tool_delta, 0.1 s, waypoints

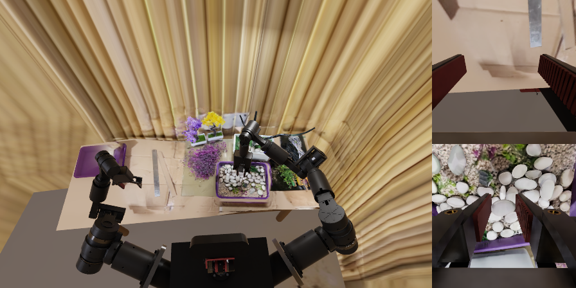R 125 1276 569, 2 100 -7, -97 3 24, 31. L -480 1212 470, 3 100 1, 100 -3 4, 86. Camera 1385, -2 85 52, 100 2 0

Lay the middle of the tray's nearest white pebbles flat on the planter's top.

R411517462501480522469 L500500500500500500500
